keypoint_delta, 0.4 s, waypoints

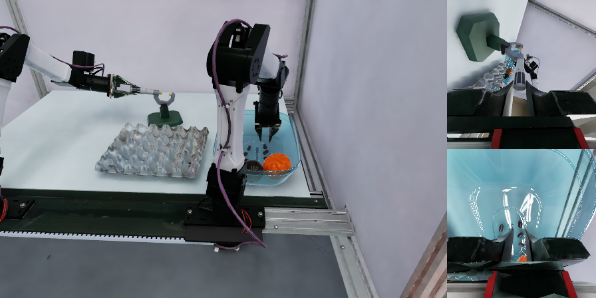R 136 517 866, 3 92 39, 100 0 -7, 24. L -322 420 1035, 95 24 21, 17 -93 33, 24. Camera 565, 0 55 84, 100 0 0

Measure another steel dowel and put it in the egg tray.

R503499503495497505504497505 L500500500496522492504478508
